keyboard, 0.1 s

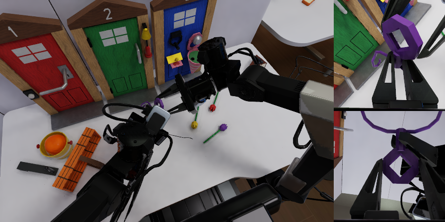R -15 435 258, -89 38 -25, 34 19 -92, 42. L -34 461 254, 24 35 90, 84 39 -38, 12. Camera 677, 0 88 48, 100 0 0

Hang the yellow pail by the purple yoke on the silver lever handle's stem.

R> z19 L> x12
